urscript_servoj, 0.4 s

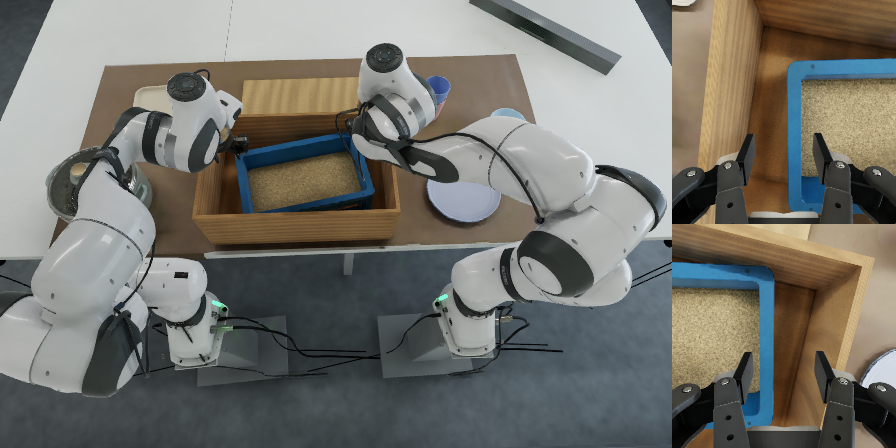R joints 13 -21 23 -135 -2 127 25, 406 -123 208, 25 0 -97, 21 -98 6, 55. L joints -6 -46 -23 -152 -10 120 -27, 347 264 198, 23 6 -97, 18 -98 -2, 54. Camera -260 -14 1046, 42 -1 -91, -3 -100 -1
servoj([0.2306, -0.3608, 0.3994, -2.3478, -0.0278, 2.2184, 0.4304]) # right
rq_move(96) # right
servoj([-0.1019, -0.7961, -0.3965, -2.6568, -0.1711, 2.1029, -0.4656]) # left
rq_move(98) # left

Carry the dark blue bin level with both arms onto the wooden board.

servoj([0.2177, -0.3319, 0.4703, -2.4379, -0.0801, 2.3504, 0.5357]) # right
rq_move(97) # right
servoj([-0.1542, -0.8611, -0.4565, -2.8035, -0.2254, 2.2206, -0.5272]) # left
rq_move(96) # left
